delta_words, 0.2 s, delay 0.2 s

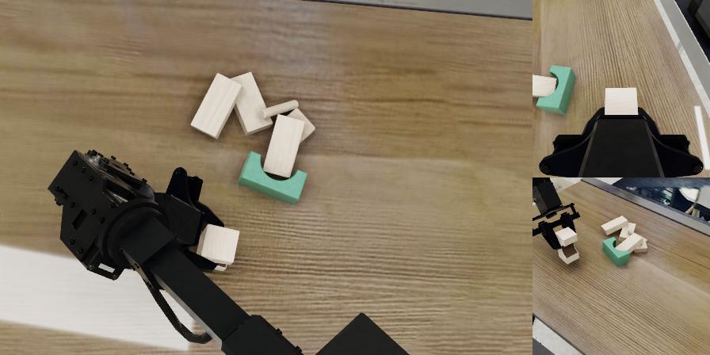R 76 670 102, 65 74 -15, -21 -1 -98, 29. Camera 725, 19 95 23, 98 -19 0

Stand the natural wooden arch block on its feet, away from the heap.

R left 1 up 3 tipleft 1 close 13
